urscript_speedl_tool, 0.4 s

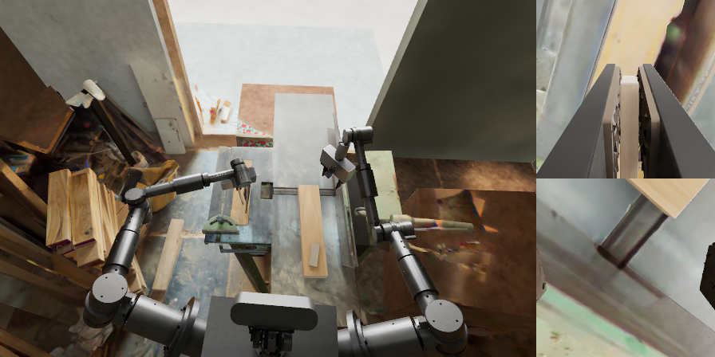R 298 1112 714, 0 100 0, -61 0 79, 78. L -123 1165 703, -7 97 24, 95 0 30, 7. Camera 1253, 1 84 54, 100 -1 0

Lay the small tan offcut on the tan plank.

speedl(in_tool([0.000, 0.000, 0.000, 0.00, 0.00, 0.00]), a=5) # right
rq_move(1) # right
speedl(in_tool([0.012, 0.009, -0.052, 0.00, 0.00, 0.00]), a=5) # left
rq_move(250) # left
